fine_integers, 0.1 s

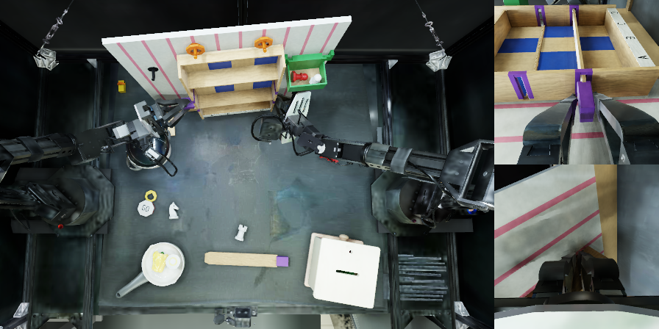R 271 -89 107, 71 50 -50, -64 17 -75, 0. L 240 138 152, 38 -93 -4, -6 2 -100, 13. Camera 15 -2 855, 11 -1 -99, 0 -100 1
27093,-8857,10658,-15469,14239,-2610,0,23950,13790,15153,-4585,20684,-19975,1319

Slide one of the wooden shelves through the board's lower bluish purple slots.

27086,-8856,10654,-15469,14239,-2609,0,24183,13113,15445,-4377,20642,-19979,0
